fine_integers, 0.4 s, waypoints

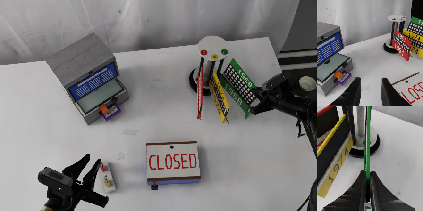R 421 -337 191, 73 35 -59, 44 -90 1, 4. L 213 162 301, 83 -48 -29, -51 -86 -3, 24. Camera 3 7 944, 47 -3 -88, -11 -99 -2
42139,-33696,19094,-25645,-6042,-13159,372,21309,16177,30051,22221,-6384,16626,2385

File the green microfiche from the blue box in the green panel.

41841,-33773,18511,-25647,-5925,-12995,0,21326,16203,30055,22225,-6399,16636,2538
